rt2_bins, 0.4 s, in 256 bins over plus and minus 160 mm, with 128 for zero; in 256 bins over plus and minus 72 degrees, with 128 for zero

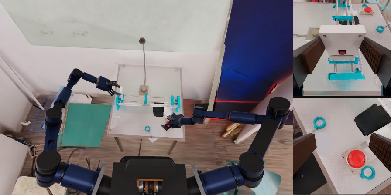R 403 -122 128, 31 47 -82, 84 -54 1, 74. L 618 214 192, -4 -79 -61, -100 4 0, 54. Camera -89 18 1334, 50 0 -87, 1 -100 1

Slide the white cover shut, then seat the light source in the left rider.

0 128 128 128 128 128 128 0 128 128 127 128 128 128 109
